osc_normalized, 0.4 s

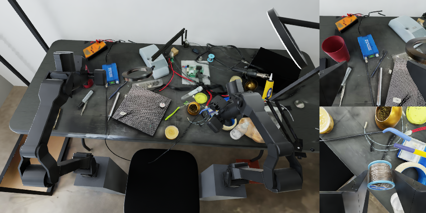R 251 -253 142, 18 22 -96, 75 -66 -1, 32. L 354 327 299, 78 -1 -62, -1 -100 1, 86. Camera -122 -6 880, 50 3 -87, 7 -100 0

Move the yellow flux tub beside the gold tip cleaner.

[0.001, 0.002, 0.000, 0.002, 0.000, 0.001, 0.42, -0.060, -0.383, -0.238, 0.021, 0.148, -0.285, -1.00]
